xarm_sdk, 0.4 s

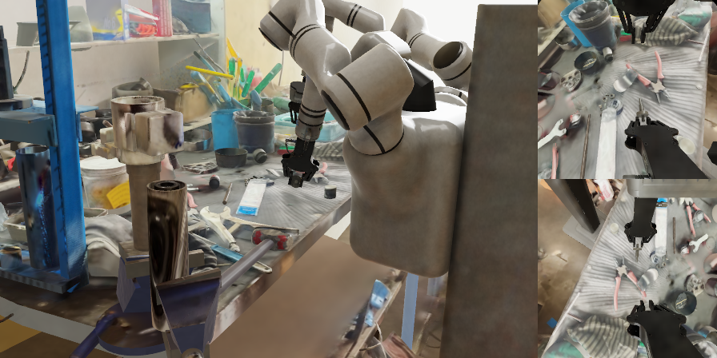R 431 -330 117, 15 9 -98, 83 53 18, 17. L 349 -178 25, 35 -25 -90, -85 -48 -20, 22. Camera -332 928 429, 54 -79 -30, -82 -57 0
right.set_servo_cartesian([430.5, -330.2, 117.3, 169.8, 0.1, 122.5])
right.set_gripper_position(228)
left.set_servo_cartesian([348.8, -178.0, 25.1, -167.5, -22.5, -65.4])
left.set_gripper_position(308)

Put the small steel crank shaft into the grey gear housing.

right.set_servo_cartesian([430.5, -330.1, 117.3, 169.9, 0.2, 122.7])
right.set_gripper_position(236)
left.set_servo_cartesian([349.3, -178.5, 21.1, -167.6, -22.5, -65.4])
left.set_gripper_position(0)
